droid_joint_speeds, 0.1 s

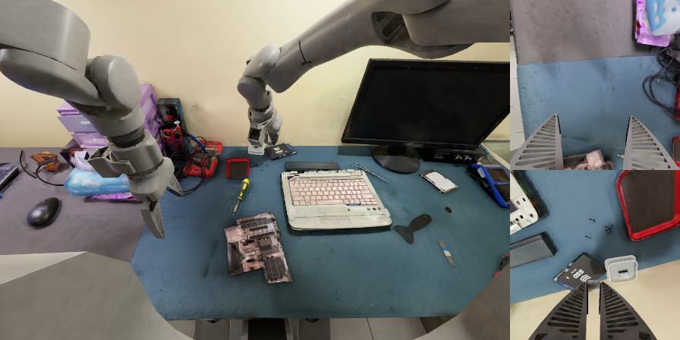R joints 35 0 -136 -71 4 -4 53, 522 -33 72, 43 -17 -89, 37 93 0, 20. L joints -76 60 157 -146 132 -53 38, 171 245 116, 0 0 -100, 100 -9 0, 114. Base. Head 0 44. Camera -119 24 571, 70 0 -72, 0 -100 -1

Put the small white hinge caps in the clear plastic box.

[-0.19, 0.06, 0.13, 0.38, -0.31, 0.40, -0.03, 0.87, 0.00, 0.00, 0.00, 0.00, 0.00, 0.00, 0.00, 0.04, 0.000, 0.000, 0.00, 0.00, 0.00]
